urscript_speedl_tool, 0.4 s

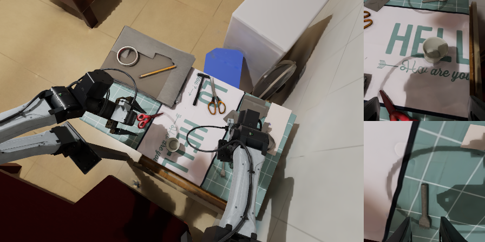R 165 748 45, -1 100 -10, 99 0 -13, 27. L -146 675 150, 75 62 -24, -30 -1 -95, 78. Camera 815, 0 97 22, 100 0 0

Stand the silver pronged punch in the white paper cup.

speedl(in_tool([0.002, -0.005, 0.060, 0.00, -0.01, 0.00]), a=5) # right
rq_move(188) # right
speedl(in_tool([0.003, -0.002, -0.001, 0.01, 0.01, -0.01]), a=5) # left
rq_move(51) # left
